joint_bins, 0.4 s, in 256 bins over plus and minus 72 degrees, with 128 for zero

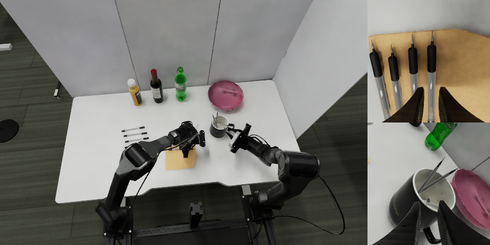R joints -8 93 -19 -53 -52 -19, 324 -220 128, 75 53 -39, 65 -55 52, 17. L joints -51 126 -91 12 60 36, 300 -2 41, 10 9 -99, -99 5 -10, 14. Camera -133 16 1063, 49 -2 -87, -8 -100 -2

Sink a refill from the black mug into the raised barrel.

128 129 127 128 128 128 43 153 112 151 125 121 149 54
